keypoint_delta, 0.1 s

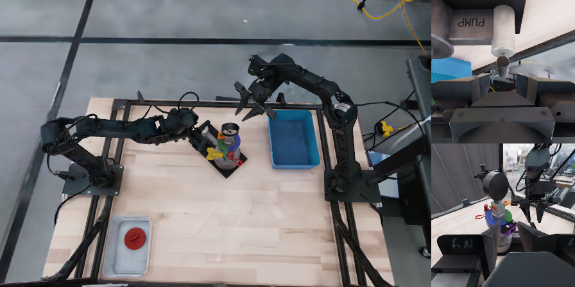R 94 806 480, -68 35 -65, -70 0 72, 29. L -62 896 485, 56 65 51, -67 0 74, 33. Camera 1031, 1 91 42, 100 -1 0

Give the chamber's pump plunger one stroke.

R500500500497500503503500496 L502502502496500503502500496
